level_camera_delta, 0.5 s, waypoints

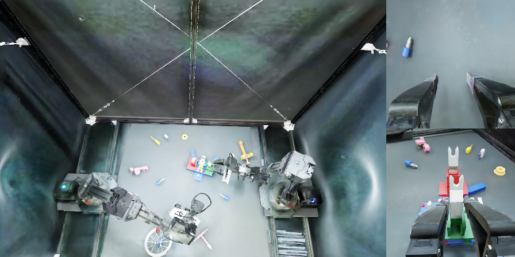R 123 1172 343, -92 27 28, 29 0 96, 16. L -31 1207 147, -18 72 67, 79 51 -34, 40. Camera 1269, 2 90 43, 100 -3 0

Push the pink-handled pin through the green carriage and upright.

R500500500500500500484 L428499493444540527501
